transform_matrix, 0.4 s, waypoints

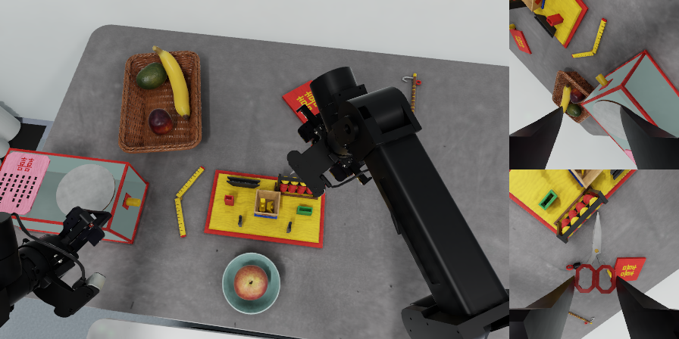R 437 -100 192, 31 5 -95, 66 71 25, 45. L 234 289 211, 62 -17 -77, -51 66 -55, 62. Camera 144 5 765, 38 4 -92, 11 -99 0
right matrix: -0.690 0.656 0.306 0.437 0.699 0.714 0.045 -0.100 -0.189 0.245 -0.951 0.192; gripper: 0.045
left matrix: -0.605 -0.505 0.615 0.234 -0.729 0.663 -0.172 0.289 -0.321 -0.552 -0.769 0.211; gripper: 0.062

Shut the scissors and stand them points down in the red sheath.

right matrix: -0.762 0.435 0.480 0.428 0.480 0.877 -0.034 -0.043 -0.435 0.204 -0.877 0.222; gripper: 0.034
left matrix: -0.605 -0.506 0.615 0.234 -0.729 0.663 -0.172 0.289 -0.321 -0.552 -0.770 0.211
